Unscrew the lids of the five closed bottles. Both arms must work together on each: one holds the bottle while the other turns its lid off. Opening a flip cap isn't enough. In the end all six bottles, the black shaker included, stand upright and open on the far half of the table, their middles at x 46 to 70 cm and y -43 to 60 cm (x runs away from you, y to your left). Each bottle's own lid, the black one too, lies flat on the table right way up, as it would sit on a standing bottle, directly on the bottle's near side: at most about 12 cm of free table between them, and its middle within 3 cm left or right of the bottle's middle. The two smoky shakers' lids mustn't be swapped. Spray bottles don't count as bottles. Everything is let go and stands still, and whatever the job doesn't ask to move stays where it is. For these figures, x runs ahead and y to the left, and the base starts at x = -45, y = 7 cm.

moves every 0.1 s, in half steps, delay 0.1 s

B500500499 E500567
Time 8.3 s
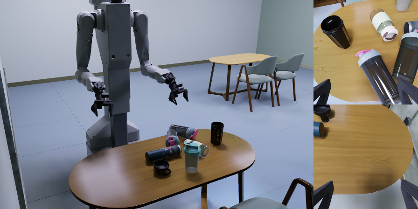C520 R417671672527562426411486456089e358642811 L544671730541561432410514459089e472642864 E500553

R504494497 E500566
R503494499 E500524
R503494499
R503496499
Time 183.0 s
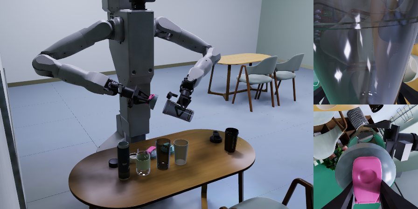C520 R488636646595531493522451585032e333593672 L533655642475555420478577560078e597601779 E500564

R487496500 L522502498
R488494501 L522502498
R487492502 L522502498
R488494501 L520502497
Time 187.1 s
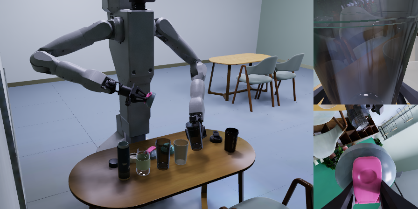C520 R485633646595531493522451585032e330588672 L558698644484510402403520517078e572629785 E500564

L513556500491496529490
L504550500492498523490e442542476
L496538498495500513490e450536483
R500504500 L495536502498498508490
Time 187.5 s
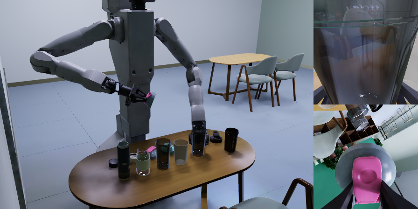C520 R485633646595531493522451585032e331589672 L563707643486501401401502514078e564635780 E500564

R509512505500502504490 L481532506
R517522511502504510490 L494522503
R533536520504508518490 L496512503e478516499
R546546529507508522490 L495506502e478516504
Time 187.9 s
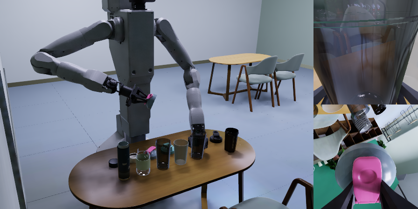C520 R486637647593537491527452583032e332592672 L562712643486501401401500514078e559638778 E500564

R556544532508508523490 L493506501
R558542531508510523490 L484512505
R543526521504506514490 L489508503
R543528521504504514490 L494506503500500500514
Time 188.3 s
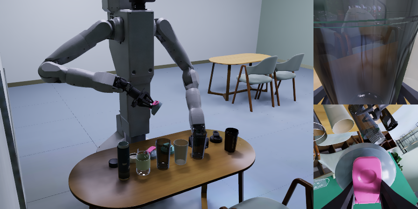C520 R495646653584553487541454578032e342605672 L562711643486500401401500514078e557640778 E500564

R542544518506508523490 L498506504500500500513e484512505
R541530517505506516490 L499506502500500500512e481514506
R547528527507504513490 L495508502
R544542523507508522490 L493508501
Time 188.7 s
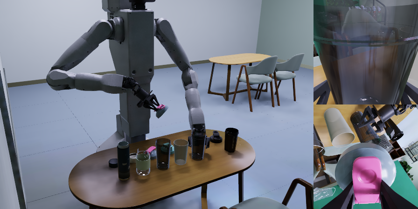C520 R502653657576564485551457574032e353616672 L562711643486500401401500514088e555640779 E500564

R539530516505506516490 L502504501
R548528525506504514490 L505498507
R544542524507508522490 L505496516
R541532517505506516490 L500500516e487510520
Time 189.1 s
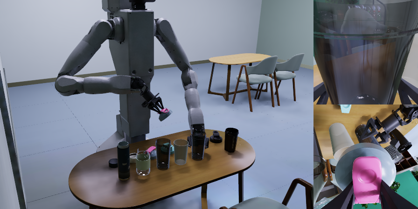C520 R508661661564575484561462569032e365625674 L561711644486500401401500514088e555641780 E500564

R547532527508504515490 L509496534e490506540
R544542523507506522490 L509492552
R540532514505506516490 L495496547
R546528524506504514490 L513488552505500498500
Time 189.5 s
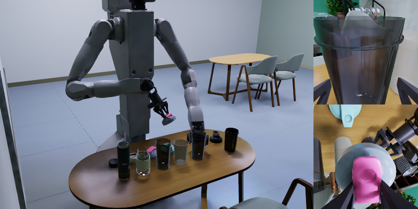C520 R515669664552584485570468564032e379633676 L561708649486499401401499514088e555640787 E500564

R542538523507506522490 L524474558508498498500
R540534514505506516490 L522468548e520480565
R546528524506504514490 L532466542511500497500e526474562
R540536523508504520490 L529462538522498498500
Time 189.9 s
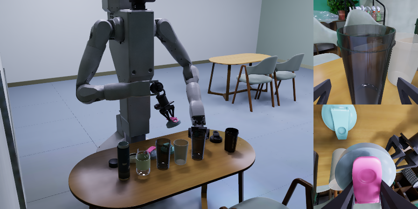C520 R522675669541590487576474559032e393639679 L566703658488504401401500512088e560635799 E500564

R541536517506506519490 L514454533520502497500
R543530521506504514490 L537448529519500494500
R541532522507504517490 L545446526523498494500
R542536520508506520490 L541436522525500495500
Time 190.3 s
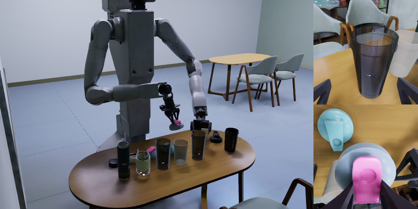C520 R529682673528596490581482555032e406642682 L569695665488520403401499512088e568626809 E500564

R542536518506506519490 L542436520526500494500
R545534522507506517490 L543436521526500494500
R541534522508506518490 L542434520523502494500
R539540521508504518490 L539438521523502494500e544438524
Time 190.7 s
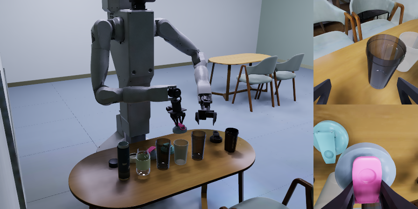C520 R536690677514599495586490550032e420643685 L577682668490538408401499511088e580613815 E500564

R538546518507504517490e569490498 L539440521526502494500e542438518
R531542514503504515490e557488492 L529450518522502496500
R523548503502502510490 L522462514515502497500
R516560495499502506490 L522468510511502497500
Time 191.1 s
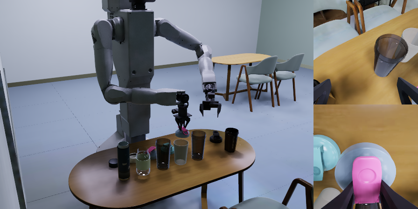C520 R542699682502600501588497547032e432642686 L584671672490553416401500512088e588601818 E500564

R510554498 L515478506508502498500
R502556501 L507484499
R501552498e510498494 L505492496
R500548500e510498494 L504496497
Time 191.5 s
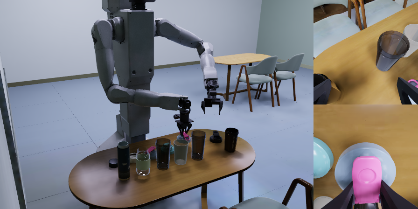C520 R543710682501600500588499547032e436641687 L586668673490558419401500512088e590597819 E500564

R498534495
R503524490
R502522492
R504520497
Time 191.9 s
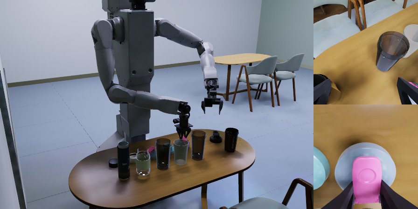C520 R542717682500600501589500546032e437641687 L586668673490557419401500512088e590597819 E500564

R501518498
R504514497
R500514496
R502516496
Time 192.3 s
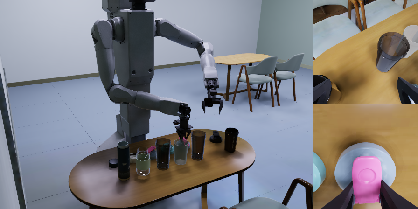C520 R543719682501600501589499546032e437641688 L586668673490557419401500512088e590597819 E500564

R502514496
R501512498 L500504500
R501514498
R501514498 L500504500
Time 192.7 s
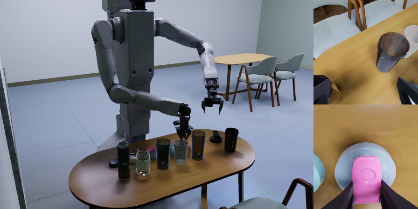C520 R543720682500600501588500547032e438641688 L586668673490557419401500512088e590597819 E500564

R501514498 L500504500
R500512496
R500512496
R502512496 L500504500
R502512496
R500512496
R502512496
R502512496 L499504502
R500512496
R500514496
R502512496
R502512496
R500512496
R501514498
R501514498500502500525
R500512496500502500525
R500512496500500500522
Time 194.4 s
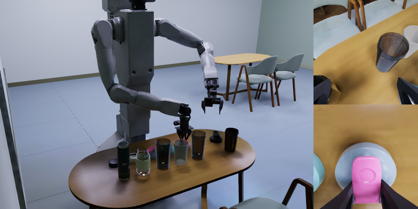C520 R543721682500600501589499546042e438641688 L586667673490557419401500512089e590597819 E500564

R497504496499498502505
R498504499
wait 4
R500496500
R500488500
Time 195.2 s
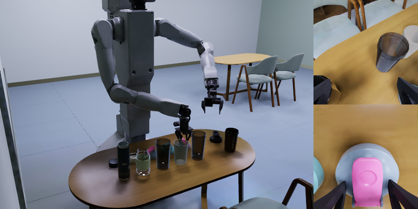C520 R543722681499600501589500546055e438641688 L586667673490557419401500512089e590597819 E500564

R501472498
R503458499
R498444495499506497500
R493436492498510495500
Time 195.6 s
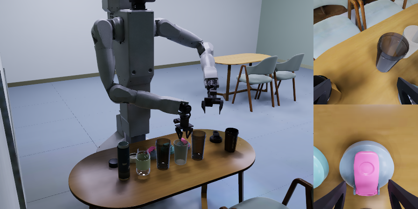C520 R543715682499600500588501547055e437641687 L586667673490557419401500512089e590597819 E500564

R483434489498516492500
R471440487498522492500
R472466494498518495500e460504481
R469468495498520495500e459502478
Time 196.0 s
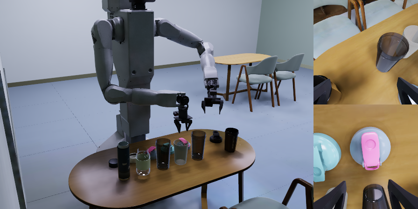C520 R541700679504600497593497536055e431641685 L586667673490557419401500512089e590597819 E500564

R466454484498526492500
R471450478496524491500
R469454481496524491500
R464454487498526490500
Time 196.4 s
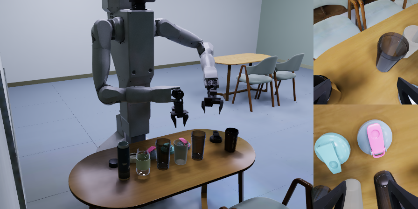C520 R535690675509599494598492520055e422641682 L586667673490557419401500512089e590597819 E500564

R468464497500522491500e456498481
R467460489498524490500e458492473
R469452477497524489500
R471452473497524489500
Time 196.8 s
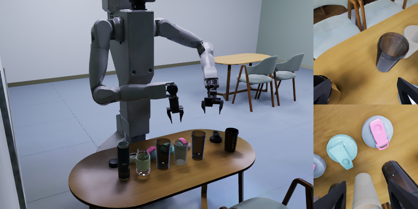C520 R529682675514599491599486504055e415641680 L586667673490557419401500512089e590597819 E500564

R483476489498514495500
R483488502502510496500e481492481
R484488500502510496500e480490474
R483480489500510496500
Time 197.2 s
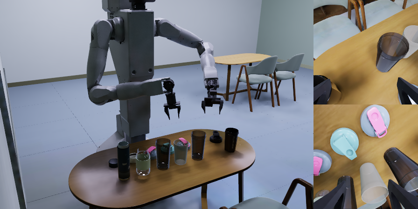C520 R526676673517598489598482493055e410640678 L586667673490557419401500512089e590597819 E500564

R490476476497512494500
R492484489498508495500
R492492498499506497500e488488476
R492492498501506498500e489484469
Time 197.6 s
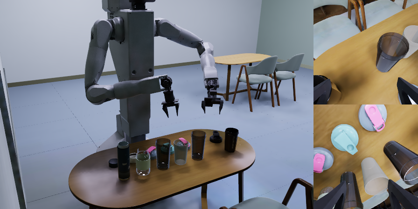C520 R524671670520597487597479487055e407638675 L586667673490557419401500512089e590597819 E500564

R492488489499506497500
R496482482498508495500
R498492492499506497500
Re496492482
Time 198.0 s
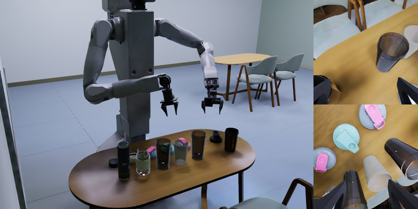C520 R522669669520597486596477483055e405636671 L586667673490557419401500512089e590597819 E500564

Re498492483
R501500494
R502498492
hold
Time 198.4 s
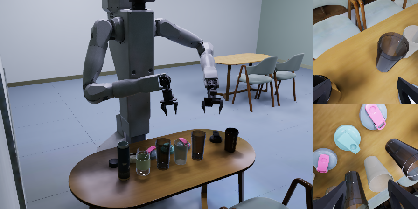C520 R522669670520597486596478483055e405635670 L586667673490557419401500512089e590597819 E500564

hold
R500504500
hold
hold
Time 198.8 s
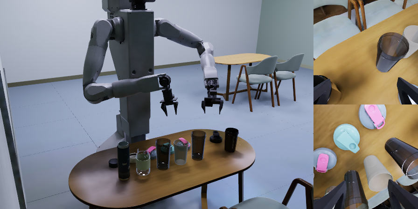C520 R522669670520597486596478483055e405635670 L586667673490557419401500512089e590597819 E500564

hold
hold
hold
hold
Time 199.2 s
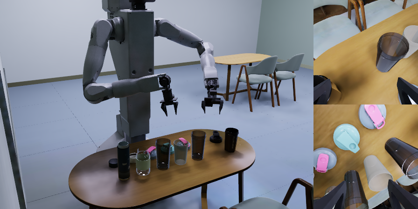C520 R522669670520597486596478482055e405635670 L586667673490557419401500512089e590597819 E500564

hold
hold
hold
hold
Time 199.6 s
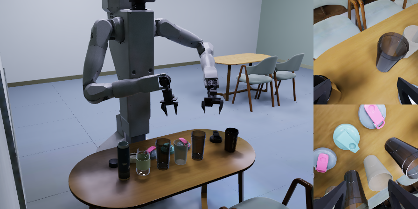C520 R522669669520597486596478482055e405635669 L586667673490557419401500512089e590597819 E500564

done
